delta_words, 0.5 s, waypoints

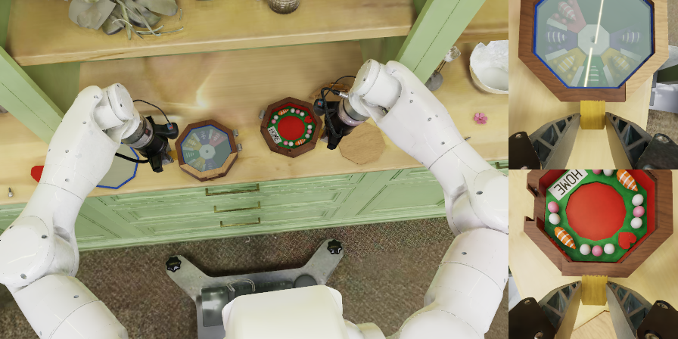R 197 1001 468, -24 97 8, 32 0 95, 26. L -229 998 405, 25 97 6, 24 -1 -97, 26. Camera 1233, 0 94 34, 100 0 0

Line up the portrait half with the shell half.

R left 6 up 1 away 8 ccw 10 close 26 L right 13 away 31 cw 6 close 26
